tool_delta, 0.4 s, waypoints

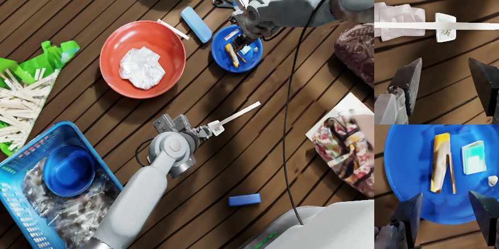R 177 1106 537, -7 99 10, 83 0 55, 47. L 46 1089 233, 31 89 33, 76 -44 47, 45. Camera 1224, 0 97 24, 100 0 0

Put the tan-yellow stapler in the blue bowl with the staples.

done
